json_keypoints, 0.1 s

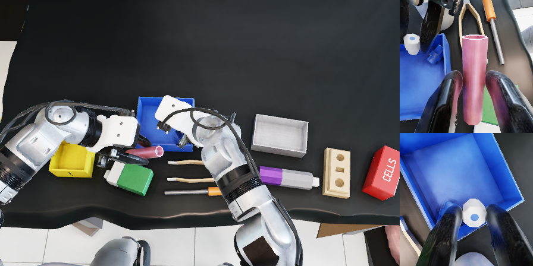R 374 43 58, 35 49 -80, 93 -26 24, 19. L 285 97 95, 11 -69 -72, -99 -10 -6, 20. Camera 91 -61 740, 37 9 -92, 24 -97 0
{"right": {"points": [332.0, -16.3, 153.4, 355.4, 48.0, 52.9, 392.1, 37.6, 62.5]}, "left": {"points": [271.9, 179.3, 180.8, 265.4, 94.9, 93.4, 305.0, 98.9, 95.7]}}

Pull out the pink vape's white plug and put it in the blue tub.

{"right": {"points": [333.3, -15.6, 144.6, 361.1, 47.1, 45.0, 388.3, 39.7, 52.3]}, "left": {"points": [270.3, 190.2, 190.5, 271.0, 108.5, 101.5, 299.2, 112.5, 102.5]}}
